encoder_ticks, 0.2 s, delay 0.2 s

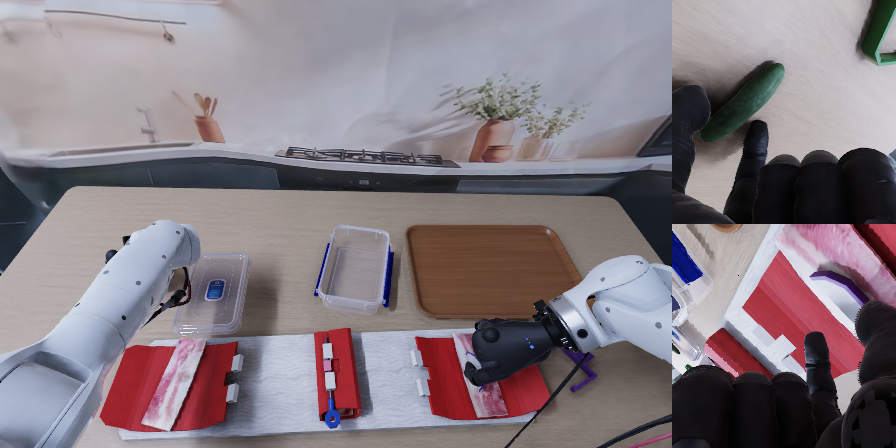R joints -39 -19 8 -86 -119 -26 -66, 342 -267 72, 0 -5 -100, 3 -100 5, 33, tips 1 -138 199, -3 -178 192, -10 -146 111, 0 -145 100, 18 -139 91. L joints 48 -72 -59 -41 79 47 -48, 552 413 10, 16 -11 -98, 28 96 -6, 41, tips 11 123 206, 12 171 198, -2 137 116, 12 137 103, 26 136 94. Camera 84 -9 698, 69 0 -72, -1 -100 0
1600,1830,2141,1065,688,1756,1292,33,1,-138,199,-3,-178,192,-10,-146,111,0,-145,100,18,-139,91,2593,1228,1374,1580,2952,2583,1498,41,11,123,206,12,171,198,-2,137,116,12,137,103,26,136,94

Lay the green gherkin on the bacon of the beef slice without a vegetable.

1600,1834,2144,1061,691,1755,1295,36,1,-139,199,-3,-177,191,-10,-146,111,0,-145,100,18,-139,91,2593,1227,1373,1583,2951,2580,1497,39,10,123,206,12,172,198,-2,137,116,12,137,103,26,136,94
